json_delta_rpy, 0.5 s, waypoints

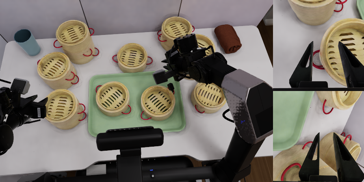R 403 -151 103, 53 44 -73, 66 33 68, 20. L 273 312 130, 72 -21 -66, -28 -96 -1, 37. Camera -31 -15 832, 41 -1 -91, -7 -100 -2

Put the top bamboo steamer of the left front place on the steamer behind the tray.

{"right": {"position": {"x": 45.5, "y": 25.5, "z": -56.7}, "rotation": {"roll": -8.0, "pitch": 0.8, "yaw": 12.5}, "grip": 0.20}, "left": {"position": {"x": 0.1, "y": 0.0, "z": -0.3}, "rotation": {"roll": 0.0, "pitch": 0.1, "yaw": 0.0}, "grip": 0.39}}
